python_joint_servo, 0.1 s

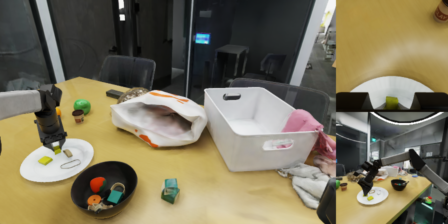R joints 29 144 125 -43 -14 -22, 483 293 21, 30 44 -85, 81 -58 -2, 17. Camera 90 -300 483, 83 32 -46, 37 -93 1
arm.servo_j([0.500, 2.508, 2.182, -0.742, -0.247, -0.380])
arm.gripper.move(0.017)

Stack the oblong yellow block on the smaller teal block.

arm.servo_j([0.489, 2.453, 2.288, -0.918, -0.244, -0.383])
arm.gripper.move(0.000)
